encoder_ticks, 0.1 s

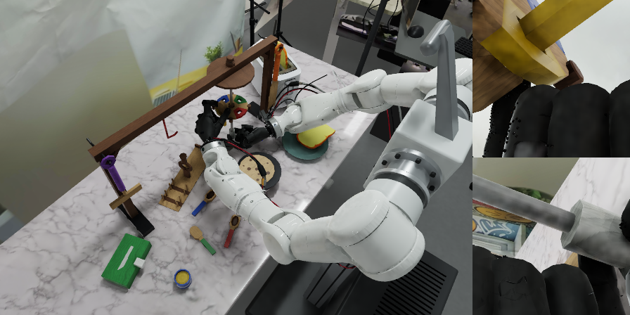R joints -45 -63 3 -42 -138 42 -23, 577 -103 50, 87 11 -48, 5 -99 -13, 20, tips 22 -138 206, 32 -152 190, 12 -122 113, 25 -126 115, 25 -115 98. L joints 63 -92 -72 -52 25 -30 -1, 583 -63 222, -6 -98 19, 100 -7 -3, 28, tips -14 147 191, -3 174 194, -8 130 109, -4 126 98, 9 126 85. Camera 41 551 1052, 36 -46 -81, -79 -61 0
1531,1327,2085,1566,483,2524,1783,20,22,-138,206,32,-152,190,12,-122,113,25,-126,115,25,-115,98,2767,1001,1230,1456,2331,1703,2031,28,-14,147,191,-3,174,194,-8,130,109,-4,126,98,9,126,85

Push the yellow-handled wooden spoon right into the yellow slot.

1531,1327,2085,1566,483,2524,1783,0,22,-138,206,32,-152,190,12,-122,113,25,-126,115,25,-115,98,2767,1000,1231,1457,2332,1703,2033,33,-14,147,191,-3,175,194,-9,130,109,-4,126,98,9,126,85
